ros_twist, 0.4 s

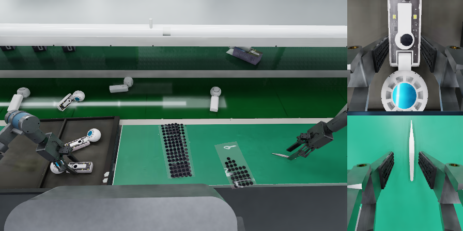R 530 -614 48, 8 26 -96, 96 -28 0, 39. L 489 386 24, 0 -26 -97, -100 0 0, 43. Camera -8 -28 940, 66 -3 -75, -3 -100 2

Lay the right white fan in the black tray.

right_twist: {linear: {x: 0.000, y: -0.007, z: -0.011}, angular: {x: 0.00, y: -0.01, z: 0.01}}
right_gripper: {position: 0.040}
left_twist: {linear: {x: 0.000, y: 0.000, z: 0.000}, angular: {x: 0.00, y: 0.00, z: 0.00}}
left_gripper: {position: 0.033}
